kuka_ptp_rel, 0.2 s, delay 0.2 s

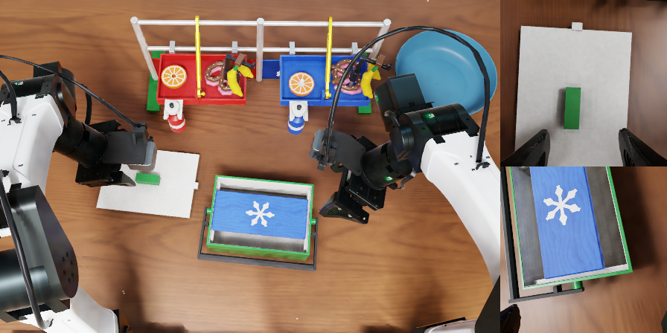R joints 15 91 67 -62 -33 -55, 259 -98 136, -8 54 -84, 92 -29 -28, 87. L joints 12 104 75 -70 25 106, 302 248 101, -5 -42 -90, -100 5 3, 44. Camera 28 32 901, 33 1 -94, 1 -100 -1

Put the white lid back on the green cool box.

R: PTP_REL {A1 -4.90, A2 -2.40, A3 -4.88, A4 3.45, A5 -6.17, A6 -3.46}
R: GRIP(87.2)
L: PTP_REL {A1 0.10, A2 0.04, A3 -0.04, A4 -0.19, A5 0.11, A6 -0.03}
L: GRIP(43.6)
